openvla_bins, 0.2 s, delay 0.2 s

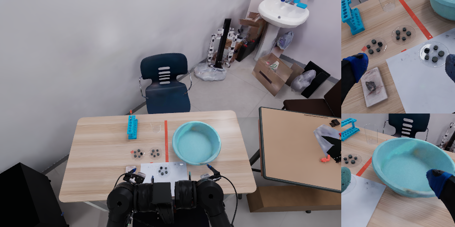R 149 292 1020, -31 -67 67, 93 -36 8, 94. L -145 326 1061, 26 -48 84, 92 39 -5, 94. Camera 1238, -2 -56 -83

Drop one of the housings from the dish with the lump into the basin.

128 128 128 128 128 128 255 142 125 145 100 126 140 177
